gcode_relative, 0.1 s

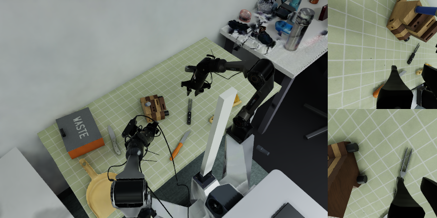R 274 -237 114, 20 7 -98, -59 -79 -18, 33. L 203 79 145, 38 -58 -72, 5 -77 64, 45. Camera -321 443 1147, 47 -39 -79, -64 -77 0

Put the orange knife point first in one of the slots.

T1 G91 G1 X4.5 Y-5.5 Z5.6 A0.3 B-0.9 C0.7 S33.0
T2 G91 G1 X-3.6 Y0.8 Z-3.4 A1.6 B-2.9 C-2.2 S45.4
